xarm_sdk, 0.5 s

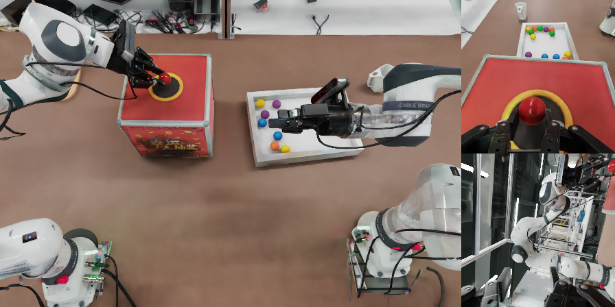R 232 -122 472, -2 98 21, 16 21 -96, 51. L 491 183 321, 1 -72 -69, -100 -1 0, 34. Camera -73 23 1027, 38 -5 -92, -9 -100 2
right.set_servo_cartesian([232.0, -122.3, 472.1, -78.0, -9.5, -0.9])
right.set_gripper_position(509)
left.set_servo_cartesian([490.7, 183.0, 321.0, 180.0, -46.2, -89.2])
left.set_gripper_position(343)

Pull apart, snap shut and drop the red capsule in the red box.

right.set_servo_cartesian([232.4, -122.4, 472.3, -78.0, -9.9, -1.0])
right.set_gripper_position(504)
left.set_servo_cartesian([486.2, 185.7, 320.5, 179.9, -45.3, -88.8])
left.set_gripper_position(0)
